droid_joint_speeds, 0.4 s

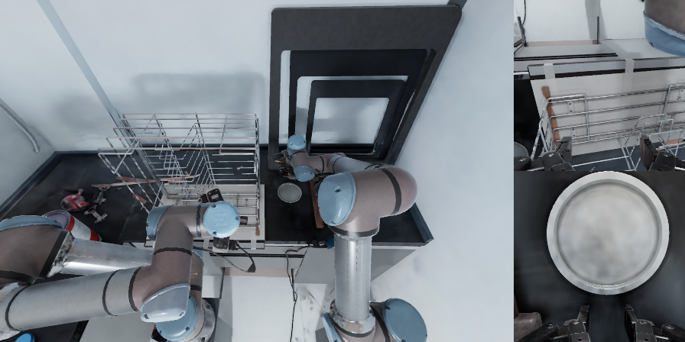R joints 100 -55 93 -136 -93 19, 656 -75 25, 16 -3 -99, 14 99 -1, 40. L joints 8 -138 129 -76 -62 -80, 279 206 267, 47 15 -87, 0 99 17, 73. Camera -78 72 945, 65 3 -76, 3 -100 -2

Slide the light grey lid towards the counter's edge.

[0.00, 0.00, 0.01, -0.01, 0.00, 0.00, 0.55, -0.05, 0.00, 0.00, 0.04, -0.01, -0.06, 0.17]
